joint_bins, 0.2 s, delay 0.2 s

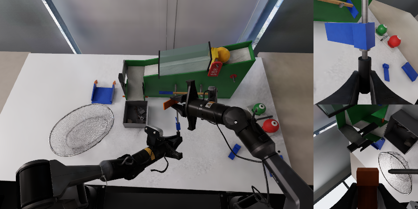R joints 29 77 -64 47 36 63, 307 -29 311, 46 71 -53, -66 -11 -74, 23. L joints -67 87 -32 -22 -30 -26, 215 -50 177, 57 -72 -39, -49 -68 54, 14. Camera 3 0 875, 46 5 -89, 6 -100 -2

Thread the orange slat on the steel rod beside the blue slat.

128 128 128 128 128 128 31 128 128 128 128 128 128 0
